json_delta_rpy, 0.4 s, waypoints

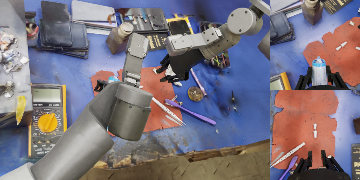R 453 -180 74, -9 41 -91, 98 21 0, 21. L 410 -20 91, 52 -22 -82, -35 -94 2, 31. Camera 153 201 708, 34 -39 -85, -15 -92 36

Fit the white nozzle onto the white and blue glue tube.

{"right": {"position": {"x": -0.1, "y": 1.6, "z": 0.0}, "rotation": {"roll": 0.3, "pitch": 0.0, "yaw": -0.1}}, "left": {"position": {"x": 1.8, "y": 30.2, "z": 54.2}, "rotation": {"roll": -4.8, "pitch": -9.3, "yaw": -17.0}, "grip": 0.00}}
